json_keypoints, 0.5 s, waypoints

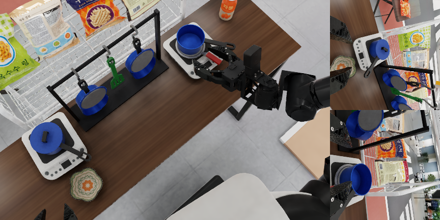R 464 -358 138, 94 6 -32, 1 -99 -15, 69. L 368 242 205, 73 -37 -57, -45 -89 1, 50. Camera 174 47 1040, 24 -21 -95, -66 -75 0
{"right": {"points": [350.9, -364.3, 177.2, 463.9, -313.3, 145.3, 464.5, -401.8, 131.6]}, "left": {"points": [279.9, 286.6, 274.1, 351.9, 210.8, 205.6, 383.3, 273.3, 205.0]}}

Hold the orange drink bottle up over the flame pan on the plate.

{"right": {"points": [355.3, -500.9, 179.1, 470.9, -463.8, 137.8, 462.7, -554.0, 133.3]}, "left": {"points": [279.9, 286.4, 274.1, 351.9, 210.5, 205.6, 383.3, 273.3, 205.1]}}
